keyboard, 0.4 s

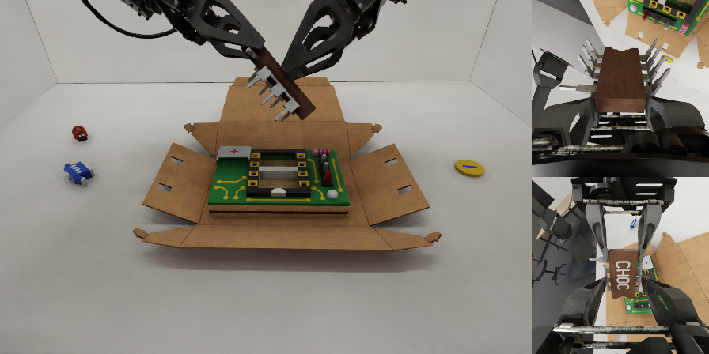R 39 129 406, -76 61 -23, 12 48 87, 67. L -18 110 422, 86 38 -33, 13 47 87, 52. Camera 320, -1 60 80, 100 1 0

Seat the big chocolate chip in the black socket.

R> a9 f7 s2 L> x21
